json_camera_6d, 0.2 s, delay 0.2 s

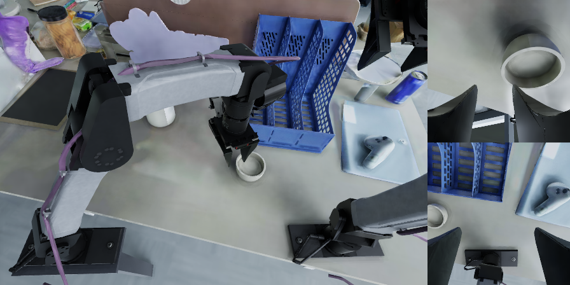R 335 -157 415, -4 9 100, 100 2 3, 87. L 55 40 546, -6 57 82, 93 -27 25, 40. Camera 555, 2 -56 -83
{"right": {"position": [0.335, -0.157, 0.415], "rotation": [0.014, -0.996, 0.090, 0.999, 0.017, 0.035], "gripper": 0.087}, "left": {"position": [0.055, 0.040, 0.546], "rotation": [-0.363, -0.778, 0.512, 0.930, -0.268, 0.251], "gripper": 0.040}}

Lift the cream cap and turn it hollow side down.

{"right": {"position": [0.335, -0.158, 0.415], "rotation": [0.014, -0.996, 0.090, 0.999, 0.017, 0.035], "gripper": 0.087}, "left": {"position": [0.063, 0.041, 0.544], "rotation": [-0.366, -0.772, 0.519, 0.930, -0.282, 0.235], "gripper": 0.039}}
